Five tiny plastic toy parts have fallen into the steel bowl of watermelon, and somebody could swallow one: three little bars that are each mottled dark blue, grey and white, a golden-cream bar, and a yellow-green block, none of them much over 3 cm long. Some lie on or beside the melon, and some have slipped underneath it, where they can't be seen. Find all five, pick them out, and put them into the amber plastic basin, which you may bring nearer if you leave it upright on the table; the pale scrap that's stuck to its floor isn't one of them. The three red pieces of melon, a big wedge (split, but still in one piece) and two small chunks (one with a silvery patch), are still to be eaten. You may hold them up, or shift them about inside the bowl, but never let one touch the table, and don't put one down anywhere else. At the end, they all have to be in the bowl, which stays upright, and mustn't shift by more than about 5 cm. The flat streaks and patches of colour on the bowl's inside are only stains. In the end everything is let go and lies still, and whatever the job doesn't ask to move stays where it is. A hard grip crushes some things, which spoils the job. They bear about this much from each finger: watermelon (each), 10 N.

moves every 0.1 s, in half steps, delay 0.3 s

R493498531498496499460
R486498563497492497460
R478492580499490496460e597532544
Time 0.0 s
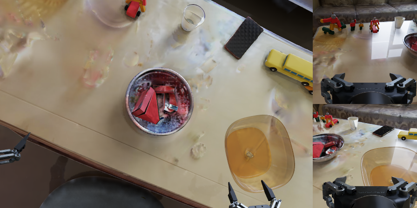C575 R602685231495559580600503504103e562643091 L443681270540555573587501451104e419646126

R479494575497492497460e626500537
R478498578494490495462
R477500582493490496474
R468504593492486494489e705424605
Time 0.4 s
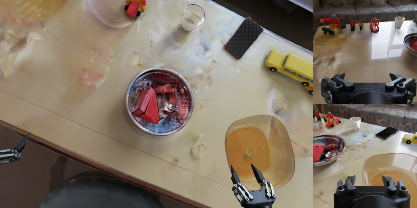C575 R600685242493561579600502508057e577646098 L443681270540555573587501451104e419646126

R461506604491484492500
R460506589491484492500
R461504572491486492500e600446630
R471506549488482489500e584426612
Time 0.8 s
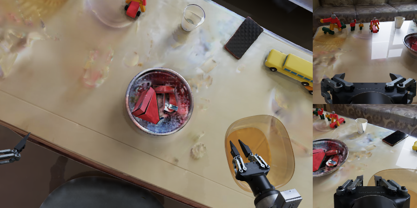C575 R595684260489565575599499515026e613635113 L443681270540555573587501451104e419646126

R481504533488476487500
R490502522488480489500
R490502516491486490500e534440563
R493500512493488492500
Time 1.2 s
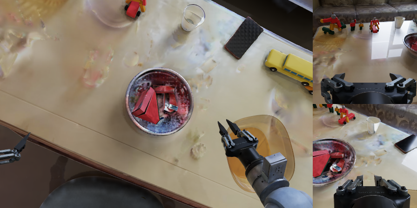C575 R587685273484571568596495528026e633624137 L443681270540555573587501451104e419646126

R493500512494488494500
R495502510494490495500
R495500510494490495500
R494502508494490494500
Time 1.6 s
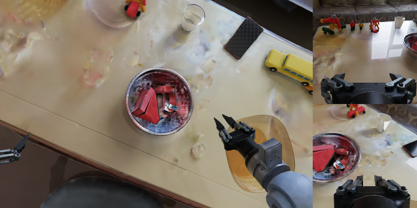C575 R585686276481576562592492538026e639614149 L443681270540555573587501451104e419646126

R497500509494490494500
R495500510494490494500
R493500512494490494500
R487502512491486492500
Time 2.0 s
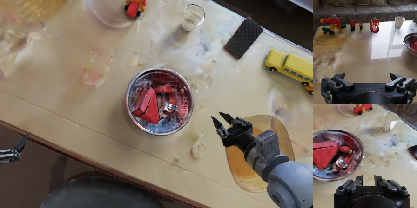C575 R583686277479579558589491545026e642608156 L443681270540555573587501451104e419646126

R487502512491484490500
R480502517486476488500
R470506518481468485500
R464506528476456476500
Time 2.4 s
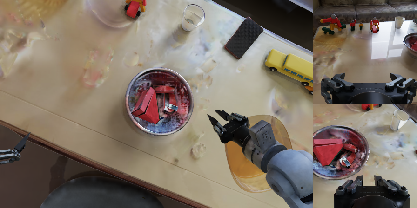C575 R580687279477583551584490553026e643600166 L443681270540555573587501451104e419646126

R458512527472450471500e427390666
R463512530472446469500
R470516526470446471500
R467528529477460478500
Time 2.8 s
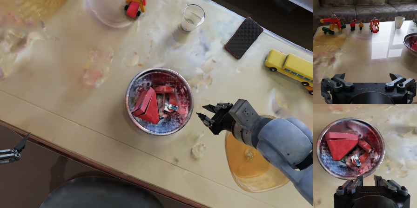C575 R571689281475591533568492573026e639584188 L443681270540555573587501451104e419646126

R460538533483472484500e391472609
R474560518491488492500e422496574
R497570511
R508548500
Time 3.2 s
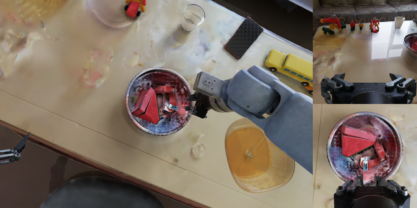C575 R561694286487599504533500594026e618570220 L443681270540555573587501451104e419646126

R501518496
hold
hold
hold
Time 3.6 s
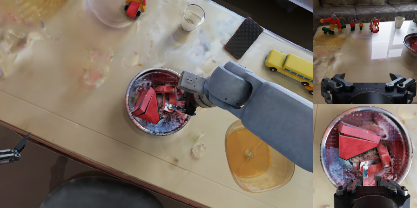C575 R559704287490599501530502595026e609571229 L443681270540555573587501451104e419646126

R493512496
R487524491
R485528486e472494519
R488524489e467486521
R501520496
R503520497
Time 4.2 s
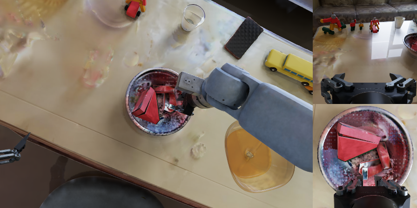C575 R557706287489599502531501595026e608572230 L443681270540555573587501451104e419646126

R501514498e484496509
R501506496e484492509
R504500501
hold
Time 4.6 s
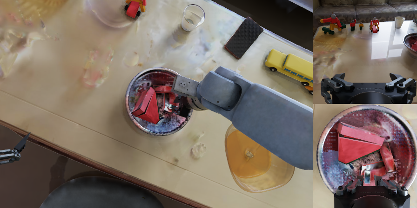C575 R556710286489599502530502595026e604571233 L443681270540555573587501451104e419646126

hold
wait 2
R499502498499498498474 L527502519499498502490
R499502498500498500474 L551506537497498503490
R502502499500500500483 L567496540498500501492e459526552
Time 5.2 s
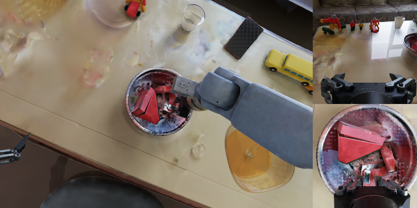C575 R556710286490599502530501595026e602570233 L443681270540555573587501451104e418647126

R502502499500500500488e480484508 L557496535e424494552
R501488498500500500488e475470506 L552502528499502502500
R507470502499500498488 L549506525495502504500
R506438498 L559504528495502504500e374454609
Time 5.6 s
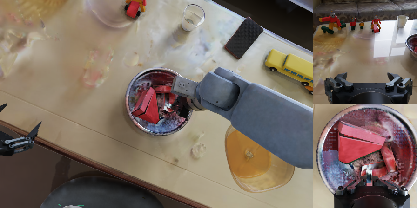C575 R556711286489599502530502595012e602569233 L450682277537557573589502454095e412650134

R507412496 L562508533495502506500
R549416475 L574508536497502505500
R588436452 L575508540497500505500
R616472429 L581508534495500504500e470506664
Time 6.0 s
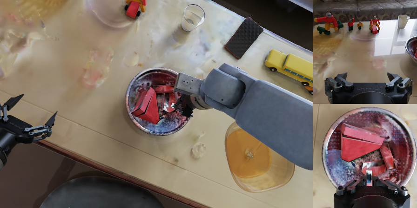C575 R557702285490600501530502595012e601562231 L460683284535560572589502455094e391644152

R618490426 L585508531495500506500e493512661
R622500421 L583506525496498507500
R621500423 L582506517494498506500
R622500425 L578504508490496509500e549524640
